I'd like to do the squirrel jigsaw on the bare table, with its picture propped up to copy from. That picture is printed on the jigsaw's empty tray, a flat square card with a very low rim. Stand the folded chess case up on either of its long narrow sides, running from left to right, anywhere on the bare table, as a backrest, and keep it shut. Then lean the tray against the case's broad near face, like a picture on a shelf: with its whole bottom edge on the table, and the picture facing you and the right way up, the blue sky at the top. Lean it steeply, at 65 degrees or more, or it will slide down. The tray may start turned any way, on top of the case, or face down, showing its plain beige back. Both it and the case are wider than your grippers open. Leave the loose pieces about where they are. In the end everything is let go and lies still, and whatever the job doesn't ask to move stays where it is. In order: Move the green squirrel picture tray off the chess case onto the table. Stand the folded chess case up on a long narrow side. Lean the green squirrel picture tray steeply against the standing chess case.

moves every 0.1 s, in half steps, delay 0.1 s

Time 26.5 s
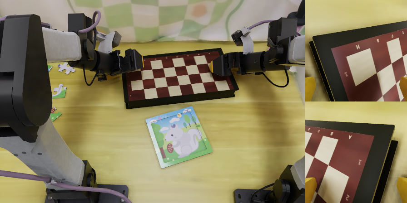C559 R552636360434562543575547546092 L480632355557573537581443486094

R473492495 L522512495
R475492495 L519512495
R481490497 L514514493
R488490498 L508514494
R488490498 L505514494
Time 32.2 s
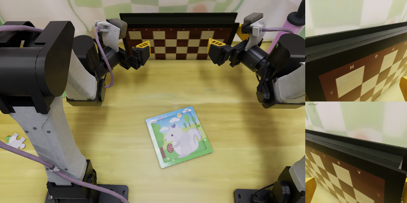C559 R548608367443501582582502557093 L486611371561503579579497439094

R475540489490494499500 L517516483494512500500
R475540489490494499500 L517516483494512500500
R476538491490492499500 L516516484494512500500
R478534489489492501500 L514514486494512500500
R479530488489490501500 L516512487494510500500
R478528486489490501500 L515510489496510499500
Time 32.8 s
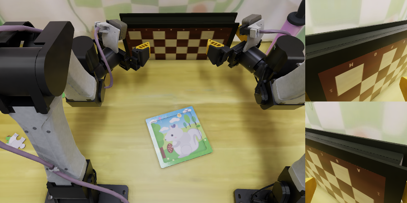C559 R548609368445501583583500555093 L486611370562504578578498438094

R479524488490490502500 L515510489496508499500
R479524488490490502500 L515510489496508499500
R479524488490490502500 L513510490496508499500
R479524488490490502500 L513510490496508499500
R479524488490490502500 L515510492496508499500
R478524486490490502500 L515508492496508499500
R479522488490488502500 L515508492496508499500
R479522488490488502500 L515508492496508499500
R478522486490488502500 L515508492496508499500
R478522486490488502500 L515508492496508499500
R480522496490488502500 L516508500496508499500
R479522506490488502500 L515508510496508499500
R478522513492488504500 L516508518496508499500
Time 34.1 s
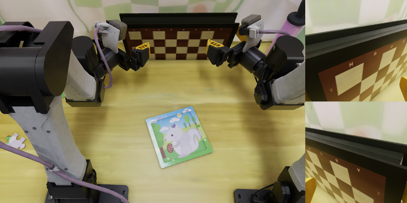C559 R548609368445502584584500555093 L486611370563504578578498437094

R479520516492488504500 L516504521496508499500
R492518509492488504500 L504502517497506497500
R504516501492488504500 L491500511498506499500
R525514495492488504500 L468502507498506499500
R549512494492490504500 L447494510
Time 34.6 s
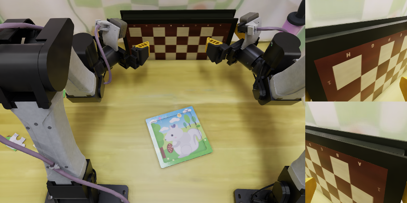C559 R548611371444503583583501556093 L486614372565506576576496435094

R561504481496494505500 L435486500
R567488470 L427474491508492499500
R563480453507506501500 L431470471510486501500
R555470441510508501500 L439464457514484502500
R534456437509512495500 L450448460515480504500
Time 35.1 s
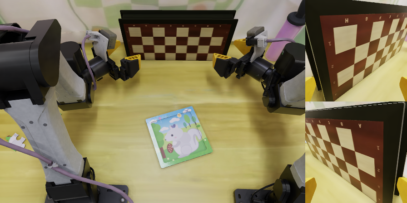C559 R552619361436510576577510563093 L480620363572510568569488429094

R523450441506514490500 L452442473515478507500
R523450467509516486500 L454442495516476509500
R513454475507520480500 L449448502512472510500
R498466472496522473500 L444454498505470512500
R500464479502522473500 L443450502510470513500
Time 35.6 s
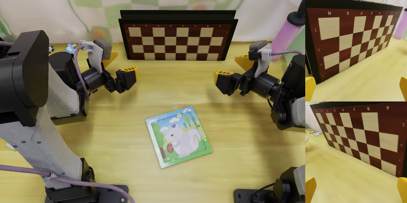C559 R549619345435522572576518563093 L479618352573515567568482429094

R503456490507524470500 L435442506514470517500
R499472489497528469500 L432450503509470518500
R502470494500526472500 L435450506511470517500
R501466498503528471500 L434446507513472522500
R495472496496530471500 L428452505506472521500
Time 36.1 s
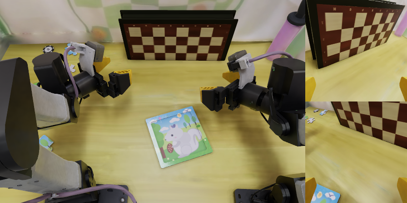C559 R539621332438543566577518561093 L475616346569523569572476435094

R498462509501530474500 L429448510512474520500
R498446522505534478500 L425436521518474525500
R489446519500534479500 L421434522512476526500
R492446522503532484500 L424434525517476527500
R487444525503534484490 L422430528520478530500
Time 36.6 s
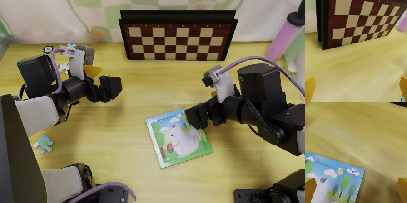C559 R529627320448566554580515558093 L469615340565533568576468443094

R478450520499536483490 L421436525512478529500
R478452523500534487495 L426440526512478529500
R474456525502536488490 L426438529514478533500
R466460519497534487490 L426442526509478533500
R467458524501532490495 L427446528509478533500
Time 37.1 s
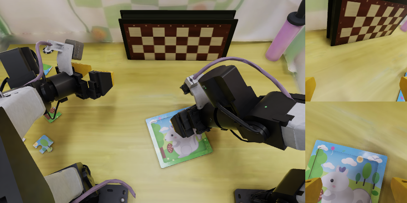C559 R521629312462582543584511553076 L463612338562539568578464449094

R460458526499532492491 L426448529509478536500
R452462520496532492491 L427454528506476536500
R454464524500528494495 L430458527507478535500
R448470522498528496490 L431460526504476535500
R446472520497528495490 L433464524500476534500
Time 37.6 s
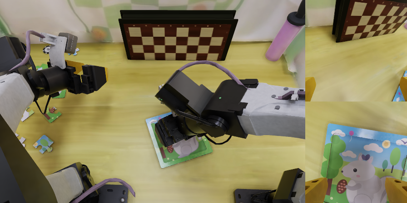C559 R512631304478593529588507546063 L460609338559546566580464453094

R447474523498524496495 L435466524500476534500
R451476527497524497491 L437468525502478535500
R454476530496522499491 L441472524500478534500
R454478530497518500495 L444472523499478533500
R459478531500516503500 L447472523500480531500
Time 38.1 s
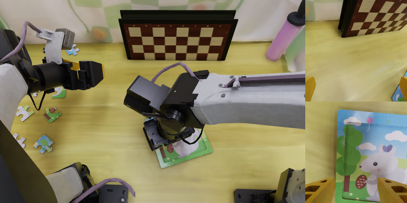C559 R505635299492598516592502539048 L457608338554554565584464460094

R465478533500514503492 L449472523500480531500
R470478535499514502492 L451474524500480528500
R472480537499512502500 L452476523500480528500
R471482538499512502500 L451476521498480527500
R474480541500512503500 L451474521499480526500
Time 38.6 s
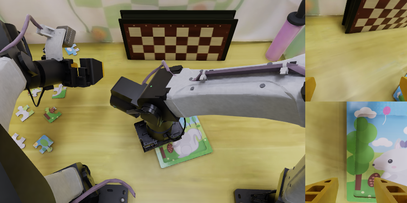C559 R501637296499600504594499535040 L457608338551560562586465464094

R477482543500512503500 L449472523498480527500
R481482544497512500500 L452472523498480527500
R481480547502510504500 L452472523501482527500
R483478551509510508500 L452474523505482525500
R488474555514510509500 L451474521508484525500
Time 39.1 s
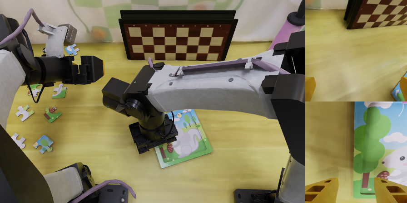C559 R500639294505600494594498534040 L456608339548565559588464468094

R489474556515510510500 L454472521508484525500
R489474556516510509500 L454472521508484525500
R491474558515510507500 L457478516508486522500
R493476549513508506500 L468486510504488517500
R496484533513504503500 L478490505503492513500
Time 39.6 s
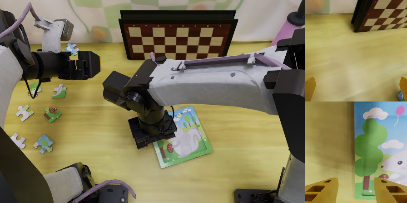C559 R498637298502600495595500531040 L453606341542566562591470470094

R501492517509502502500 L485490503504494508500
R501494508 L492494501503498505500
R499494504 L496498499
R499494504
R499494502
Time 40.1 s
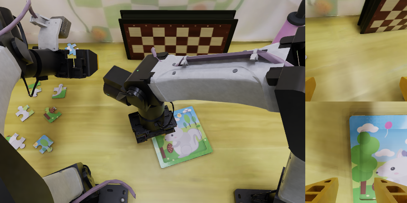C559 R499636300502600498595499530040 L451604341537567564593475472094

R499494502
R498494499
R501498498
hold
hold
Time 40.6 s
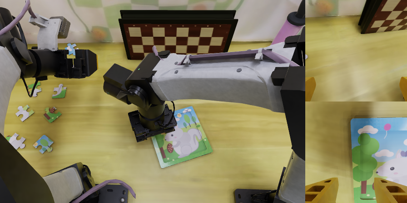C559 R498635301500600499596500530040 L451604341537567564593475473094

hold
hold
R503502497
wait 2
R503502497
R500516497
R500526497
R501530496
R502532494
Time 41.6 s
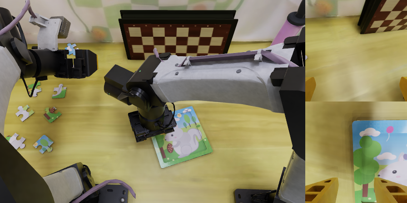C559 R498637301499600500596501530040 L451604341537567564593475472094

R502532494497500495500
R502530494495500493500
R505534491495500493500
R505540491495500493500
R508542491495498491500
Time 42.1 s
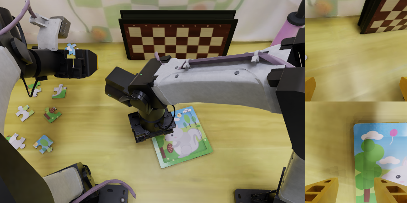C559 R497638302497600501596502529040 L451604341537567564593475472094

R508538491495498491500
R506532492495498491500
R506528492495498493500
R506526492495498493500
R506526492495498491500
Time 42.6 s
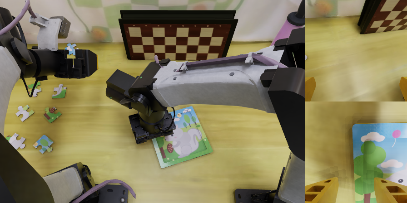C559 R497640301498600501596502529040 L451604341537567564593475472094

R506524492495498491500
R504518493495498493500
R498506496
R497502497
R498502499
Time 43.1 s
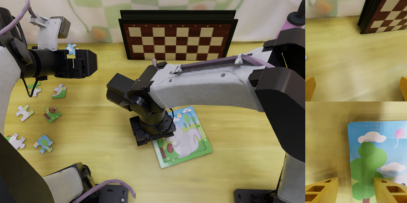C559 R498643301500600500596500529040 L451604341537567564593475472094

R497502500
hold
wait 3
R501506498
R501508498
R501508498500500500460
